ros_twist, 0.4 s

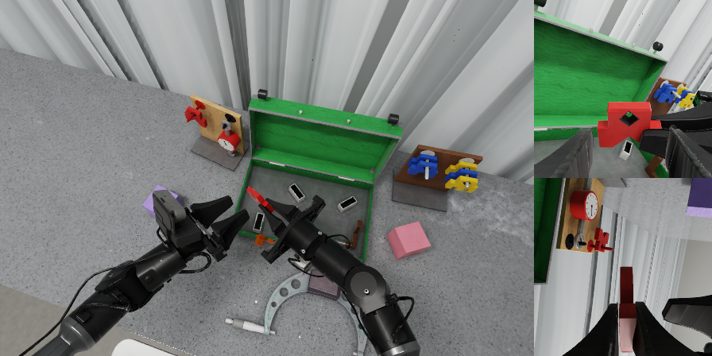R 390 80 205, 49 82 -29, -87 46 -18, 9. L 361 138 221, 82 -56 -7, -48 -75 45, 51. Camera 156 12 807, 43 13 -89, 29 -96 0

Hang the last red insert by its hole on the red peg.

right_twist: {linear: {x: 0.001, y: -0.001, z: 0.000}, angular: {x: 0.00, y: 0.00, z: 0.00}}
right_gripper: {position: 0.000}
left_twist: {linear: {x: 0.060, y: -0.035, z: 0.005}, angular: {x: -0.04, y: -0.02, z: 0.00}}
left_gripper: {position: 0.052}
